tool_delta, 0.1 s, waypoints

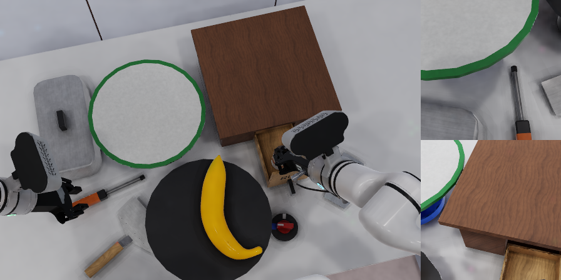R 139 931 304, -31 82 48, 85 1 53, 18. L -249 969 219, 40 90 19, 43 0 -90, 29. Camera 1024, 0 94 33, 100 0 0

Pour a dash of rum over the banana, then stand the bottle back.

R500500500501500501482 L500499499500501499501
